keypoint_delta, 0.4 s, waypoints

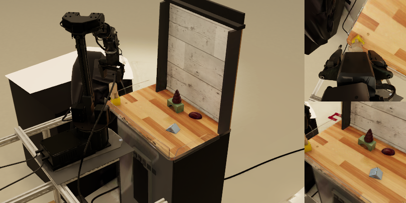R -141 660 1231, 0 100 3, 92 1 -40, 52. Camera 775, 0 53 85, 100 0 0

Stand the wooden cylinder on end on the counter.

R504544499501502494501500494
